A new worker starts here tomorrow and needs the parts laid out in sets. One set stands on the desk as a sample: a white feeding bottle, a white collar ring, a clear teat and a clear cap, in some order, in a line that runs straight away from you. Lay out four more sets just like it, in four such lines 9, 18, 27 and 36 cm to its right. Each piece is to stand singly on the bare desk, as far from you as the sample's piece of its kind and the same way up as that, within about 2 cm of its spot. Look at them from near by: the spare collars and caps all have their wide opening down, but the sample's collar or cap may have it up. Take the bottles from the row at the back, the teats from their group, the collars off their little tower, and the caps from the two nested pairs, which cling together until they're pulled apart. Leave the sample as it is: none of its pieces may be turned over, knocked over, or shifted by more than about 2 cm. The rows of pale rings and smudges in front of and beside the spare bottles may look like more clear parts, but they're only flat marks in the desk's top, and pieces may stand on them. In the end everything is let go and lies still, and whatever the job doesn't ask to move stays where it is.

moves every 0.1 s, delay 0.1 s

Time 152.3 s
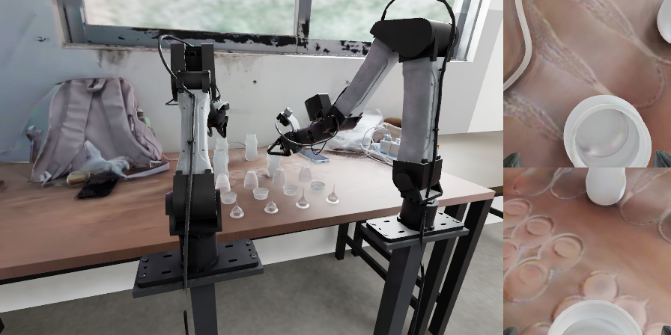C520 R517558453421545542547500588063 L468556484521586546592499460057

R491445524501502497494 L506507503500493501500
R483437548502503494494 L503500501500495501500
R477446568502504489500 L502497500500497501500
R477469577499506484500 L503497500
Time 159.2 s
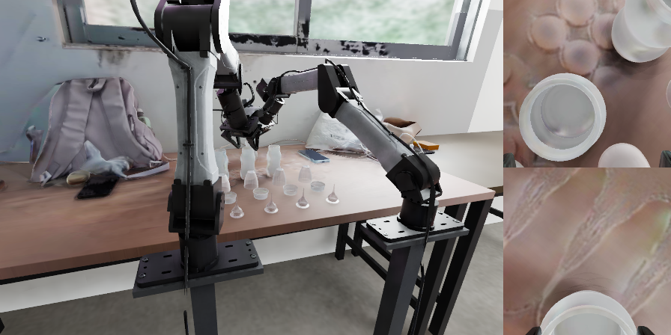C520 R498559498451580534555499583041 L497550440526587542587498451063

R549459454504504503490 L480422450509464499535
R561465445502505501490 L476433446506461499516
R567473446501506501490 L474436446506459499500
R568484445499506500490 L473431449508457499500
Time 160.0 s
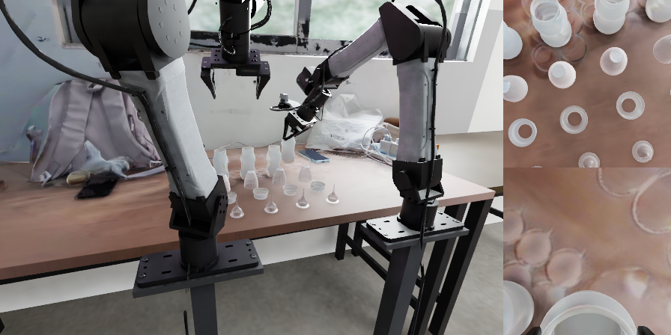C520 R533552465456581537564500577041 L490511403494586551600501509097

R515524483 L484474495510482499500
R506511492502498502490 L487483499508488500500
R505504493 L489485499506492500500
R505500495 L491486499506494500500
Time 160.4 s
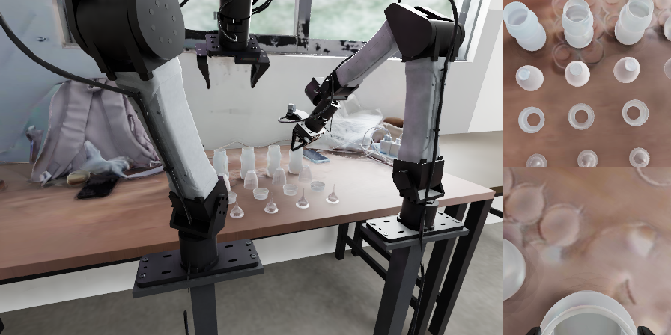C520 R537559461457582538565500576041 L488506400487583554597499524097

R504498495 L492486499506495501500
R503498495 L493489499504496501500
R503498495 L495492499503498500500
R503498495 L497495499
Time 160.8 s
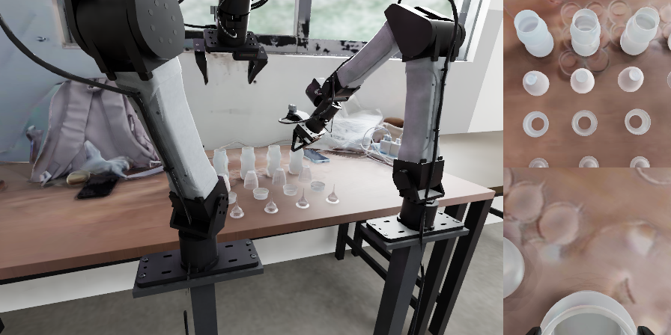C520 R538560461456582538565500576041 L486503400484581556596499528097

R502497496 L499498499
R500497498
R500498500
hold
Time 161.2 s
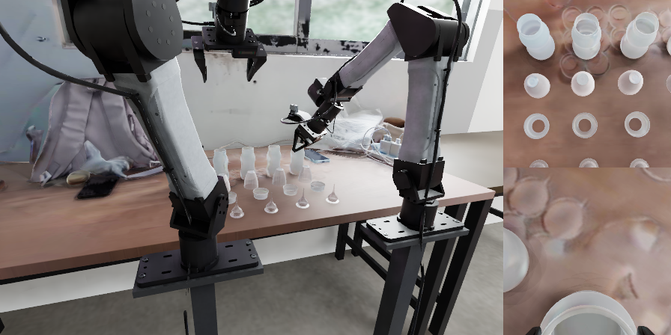C520 R538560460455581537564500577041 L486502400484581557596498528097

hold
hold
R500499500500500500522
R500499500500500500522
R500500500500500500515
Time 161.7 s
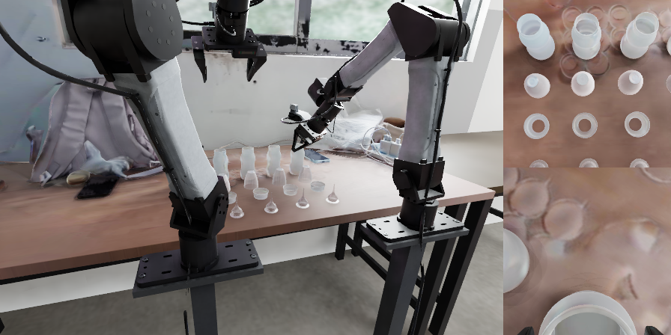C520 R538559460455581538564500577055 L486502400484581557596498528097

hold
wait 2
R500493500502500500500
R500486500504500501500
R501471498503501501500
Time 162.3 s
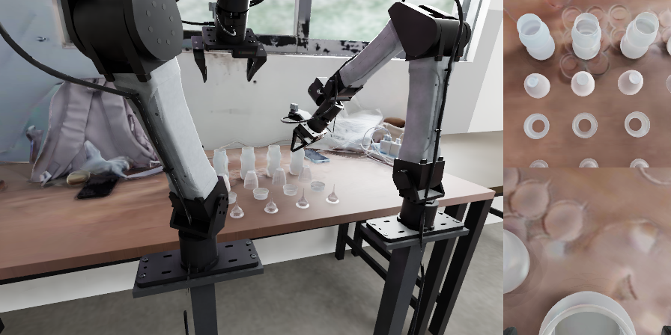C520 R538558460454580538564499577063 L486502400484581557596498528097

R501462496
R502446487501507500500
R502429482504513502500
R505424469505520502535
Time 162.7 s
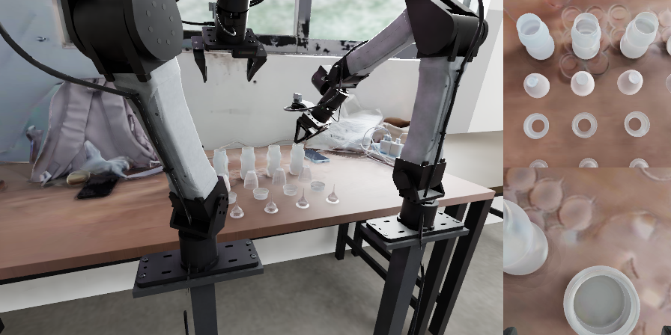C520 R541548454456582537566501576063 L486502400485581557596498528097

R506426462504524502535
R510434457502528501516
R513436458502532501500
R515437459502534501500
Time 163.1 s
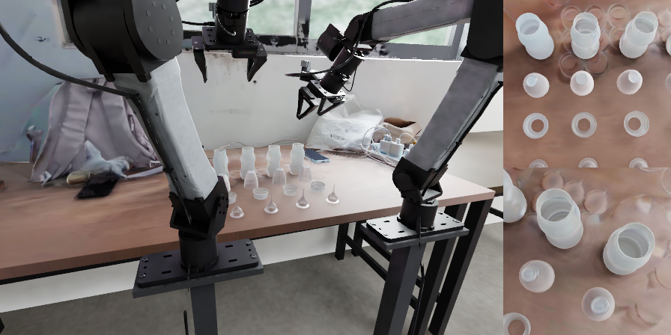C520 R542526436463582544577501564097 L486503400485581557596498528097

R516436461503535502500
R514445471505533502500
R512453481506530503500
R509470496506523503500
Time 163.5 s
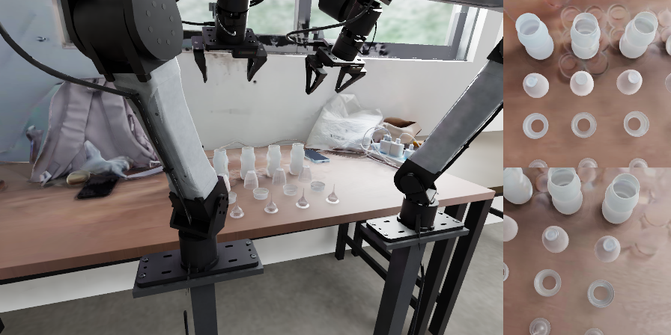C520 R546508418476584549590500544097 L486502400485581557596498528097

R504483507505517503500
R502494509503511500500
R500496507503507499500
R499495506503504499500
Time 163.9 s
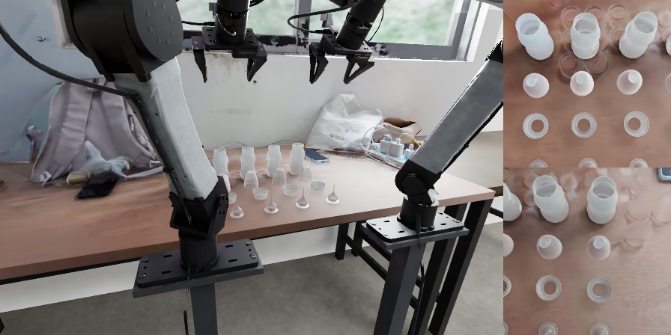C520 R548504417480582554595502531097 L486502400485581557596498528097

R499495505503503499500
R499496504502502499500
R499498503
hold
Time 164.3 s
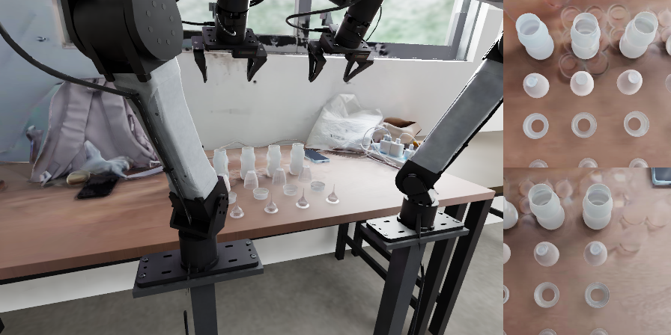C520 R548503418482581556596501528097 L486502400485581557596498528097

hold
hold
hold
hold
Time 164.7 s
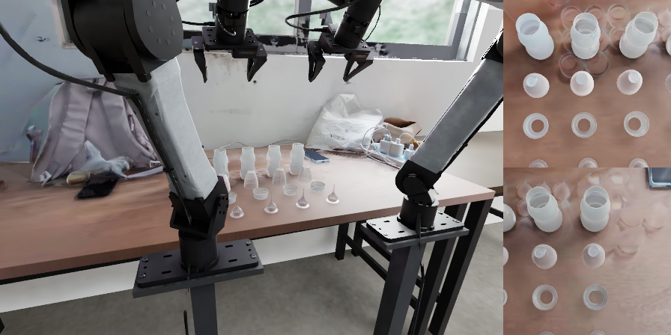C520 R548502419483581557596501528097 L486503400485581557596498528097

hold
hold
hold
hold
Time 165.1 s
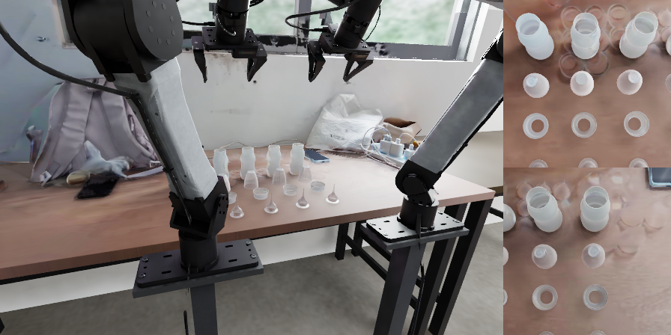C520 R548502419483581557596501528097 L486503400485581557596498528097

hold
hold
hold
hold
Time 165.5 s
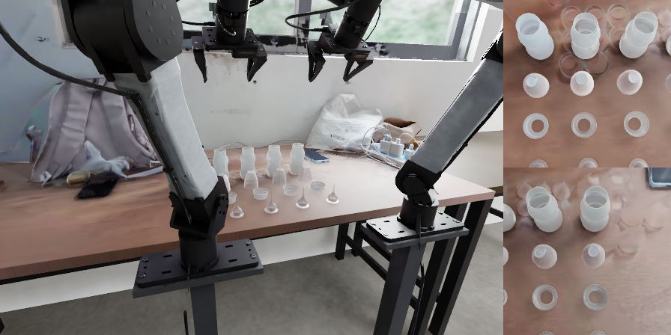C520 R548502419483581557596501528097 L486503400485581557596498528097

hold
hold
hold
hold
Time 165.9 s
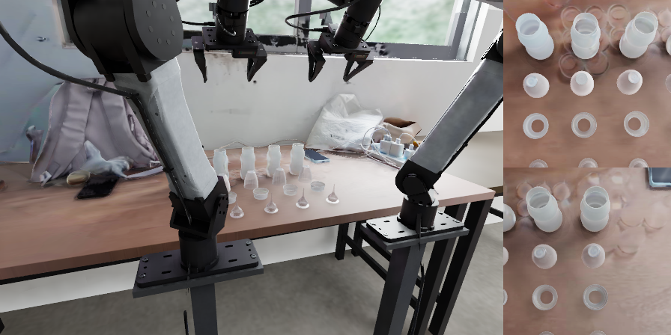C520 R548502419483581557596501528097 L486503400485581557596498528097

done
